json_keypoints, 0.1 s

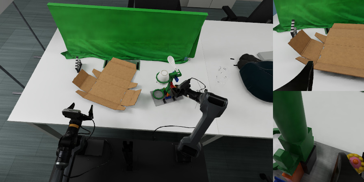R 441 -282 35, 64 60 -49, 69 -73 1, 25. L 185 299 155, 97 0 -23, -2 -100 -8, 100. Camera -167 -20 934, 52 2 -85, 7 -100 2
{"right": {"points": [363.9, -353.8, 93.6, 425.2, -266.0, 34.9, 456.2, -298.8, 35.4]}, "left": {"points": [68.0, 299.4, 182.3, 183.6, 239.2, 150.5, 186.2, 358.6, 159.7]}}

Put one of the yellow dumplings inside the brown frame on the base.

{"right": {"points": [363.3, -353.8, 91.0, 419.1, -261.2, 31.4, 459.2, -303.5, 31.6]}, "left": {"points": [68.1, 299.4, 182.4, 183.7, 239.2, 150.7, 186.3, 358.6, 159.9]}}
